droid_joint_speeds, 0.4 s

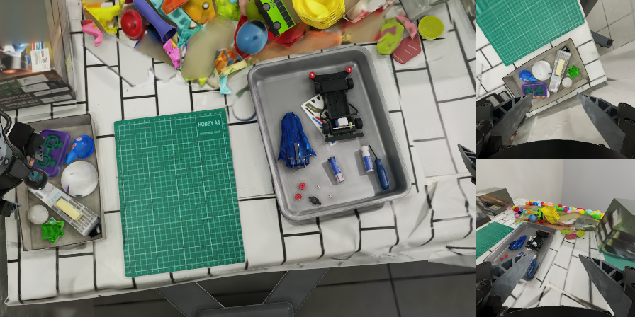R joints -14 21 -20 -112 71 1 19, 356 -385 202, 74 34 -58, 40 -92 -2, 78. L joints -40 -74 103 -100 -47 -19 -20, 367 342 141, 0 0 -100, -91 42 0, 78. Camera 155 14 997, 24 -2 -97, -9 -100 0

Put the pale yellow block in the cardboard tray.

done
